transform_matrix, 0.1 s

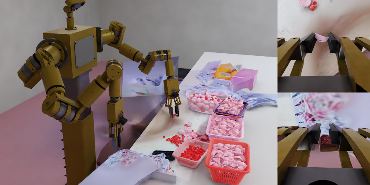R 436 -475 124, 1 0 -100, -4 -100 0, 20. L 557 134 40, 19 -19 -96, -67 -74 2, 28. Camera 977 -1679 862, -32 88 -34, 94 34 0
right matrix: 0.999 -0.039 0.014 0.436 -0.039 -0.999 0.001 -0.475 0.014 -0.002 -1.000 0.124; gripper: 0.020
left matrix: 0.716 -0.673 0.186 0.557 -0.646 -0.739 -0.189 0.134 0.264 0.015 -0.964 0.040; gripper: 0.028

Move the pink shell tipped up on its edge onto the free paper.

right matrix: 0.999 -0.039 0.014 0.435 -0.039 -0.999 0.001 -0.475 0.014 -0.001 -1.000 0.123
left matrix: 0.726 -0.662 0.189 0.534 -0.641 -0.750 -0.162 0.133 0.249 -0.004 -0.968 0.040; gripper: 0.021
